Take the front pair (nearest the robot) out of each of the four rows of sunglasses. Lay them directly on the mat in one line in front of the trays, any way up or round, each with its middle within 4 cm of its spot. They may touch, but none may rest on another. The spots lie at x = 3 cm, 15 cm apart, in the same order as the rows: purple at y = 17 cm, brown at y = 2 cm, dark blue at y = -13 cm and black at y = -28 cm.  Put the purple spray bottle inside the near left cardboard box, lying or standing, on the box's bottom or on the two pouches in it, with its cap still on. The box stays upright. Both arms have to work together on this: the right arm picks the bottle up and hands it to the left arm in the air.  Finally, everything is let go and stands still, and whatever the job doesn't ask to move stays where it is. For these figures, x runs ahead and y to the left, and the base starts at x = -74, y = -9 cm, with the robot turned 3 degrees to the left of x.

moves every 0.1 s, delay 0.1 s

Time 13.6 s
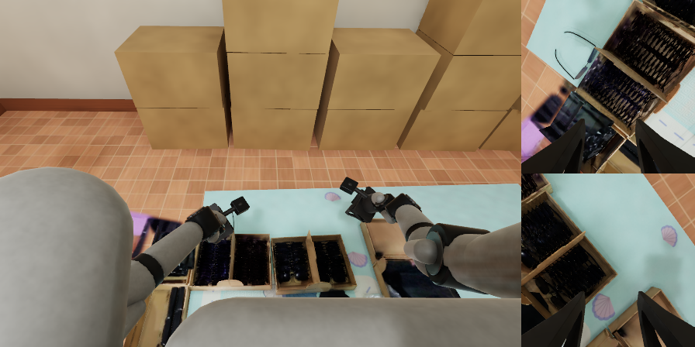C547 R582685380472585544559479578043e575589290 L474684360509590542556531423040e446595270

R500524500498493498500 L505523495497506503500
R500522500499492498500 L503522495497506503500
R500522500499492498500 L503524494497506504500
R501522500498493498500 L503524494497506504500
R501521501498493498500 L503523496497506503500
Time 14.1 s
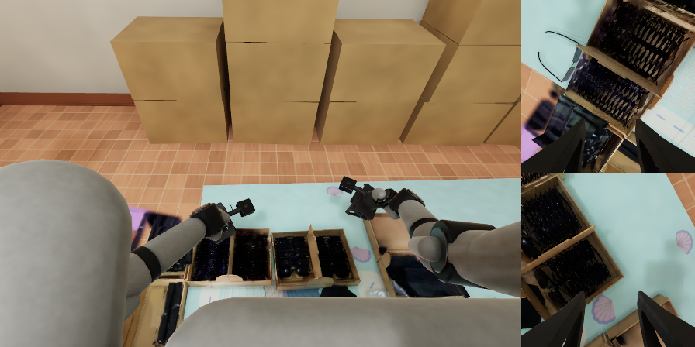C546 R578683383469587538549480585043e573587293 L473681360508593536546528416040e439592275

R500520502499493498500 L502522496497506503500
R500521501499493498500 L502522495497506504500
R501522500498493498500 L503522495497506504500
R501521501498493499500 L504522495497506503500
R501521502499494499500 L502522496498505503500
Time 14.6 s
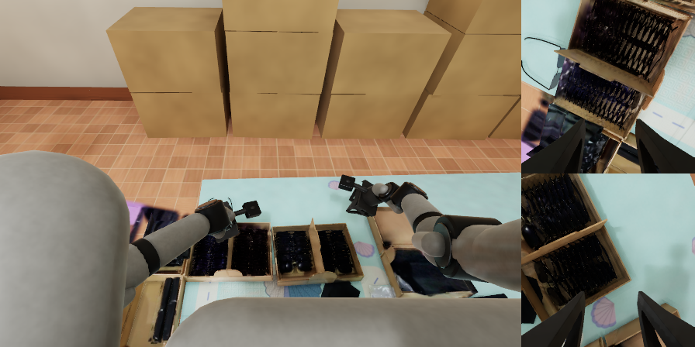C547 R580680380466589531537483591043e578585292 L480678354508595530536525410040e442588274

R501520503499494498500 L502522495498505503500
R500519503499493498500 L502523494497506503500
R501518503499493498500e507525500 L502522495497506504500
R501518502499494498500e507526499 L501521497497505504500
R501519502499494498500 L503521496497505503500
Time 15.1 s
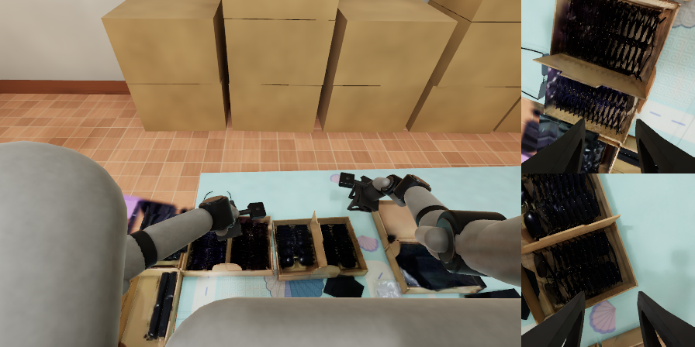C546 R576675383465591524526485595043e576582297 L479673355506597525527522406040e437583279

R502519501499494499500 L503521496497505503500
R502519502499494499500 L503522496498506503500
R501521501499494498500 L502522496498505503500
R502522499498494498500 L502522495497505503500
R501521499498494498500 L502520495497505503500
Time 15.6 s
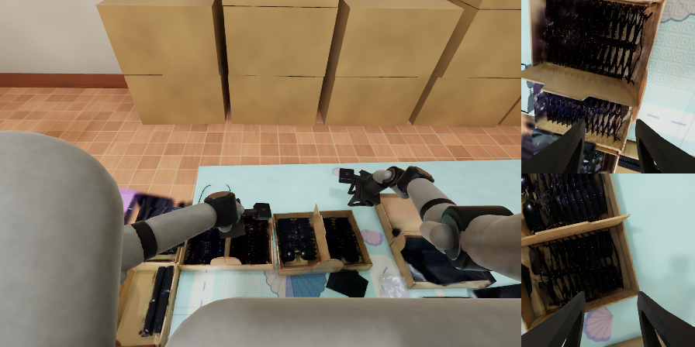C546 R578669383464591519517486598043e579578297 L485667353505598520516519403040e439577282

R501520500498494498500 L502520497498505503500
R501520500498494498500 L501520497498505504500
R501520500499494498500 L502521496498505504500
R501521499499494498500 L503520496498505503500
R501521498498494498500 L503520496497505502500
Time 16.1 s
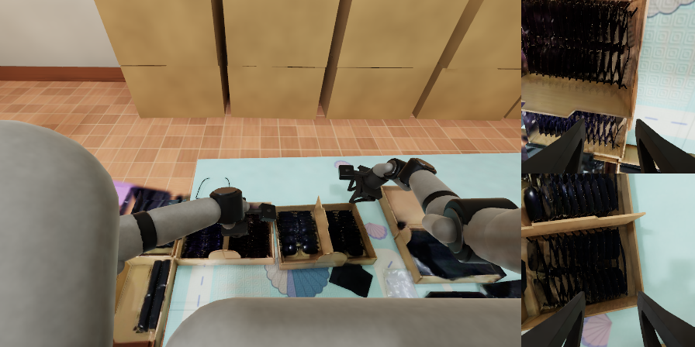C546 R571670381465593514510489599043e572582296 L480669350502599515505515401040e430579285

R501521499498495499500 L504520496498505502500
R501522500499495499500 L503522496499504503500
R501527499499497499500 L506528493499502502500
R501531499 L507531493
R501522499 L506522495
